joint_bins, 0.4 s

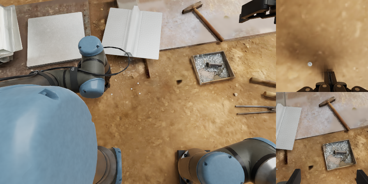R joints -74 -55 -110 -78 83 16, 379 -314 438, 48 0 -88, -2 -100 -1, 87. L joints -85 -96 -139 -37 89 -78, 373 144 15, -1 0 -100, 99 -13 -1, 4. Camera 57 0 758, 35 -1 -94, 0 -100 1

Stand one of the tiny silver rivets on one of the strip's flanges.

128 128 128 128 128 128 254 127 135 132 117 128 127 0
